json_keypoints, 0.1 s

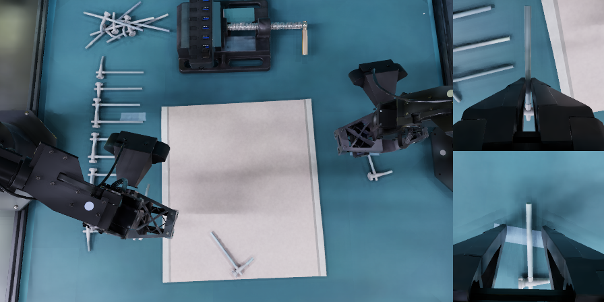R 23 -244 18, 0 1 -100, 16 -99 -1, 29. L -119 180 86, 1 3 -100, -22 -98 -3, 2. Camera -159 4 784, 22 3 -97, 0 -100 -3
{"right": {"points": [23.2, -245.7, 138.0, 19.6, -220.0, 18.2, 27.3, -268.9, 17.8]}, "left": {"points": [-120.5, 176.4, 205.9, -121.4, 168.9, 85.6, -116.6, 190.8, 86.3]}}

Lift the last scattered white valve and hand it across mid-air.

{"right": {"points": [22.7, -249.5, 134.0, 18.8, -224.6, 14.0, 26.7, -274.0, 14.0]}, "left": {"points": [-145.8, 212.6, 210.1, -150.3, 207.0, 89.9, -137.0, 221.9, 90.4]}}
